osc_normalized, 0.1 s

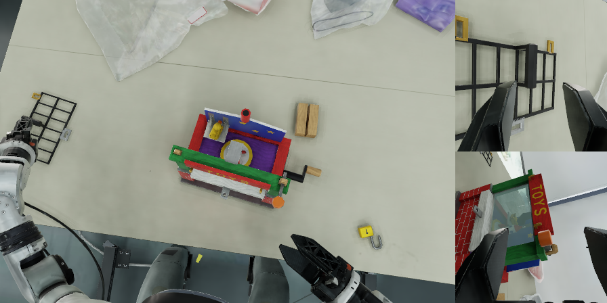R 166 -111 208, 50 87 -2, 24 -12 96, 59. L 308 430 59, 69 34 -64, 70 -9 71, 35. Camera 141 -16 837, 24 4 -97, 17 -98 0

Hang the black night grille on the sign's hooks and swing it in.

[0.000, 0.000, 0.000, 0.000, 0.000, 0.000, -0.44, 0.006, 0.003, -0.009, 0.000, 0.000, 0.000, 0.16]
